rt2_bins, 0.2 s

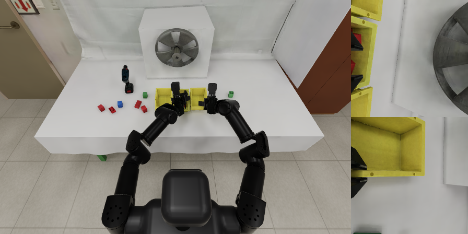R 714 -201 69, 77 -3 -64, -4 -100 0, 10. L 789 -29 93, 94 -12 -31, -6 -98 21, 36. Camera -94 18 923, 62 0 -78, -1 -100 -1

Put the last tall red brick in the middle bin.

0 128 128 128 128 128 128 255 121 136 140 131 130 134 169
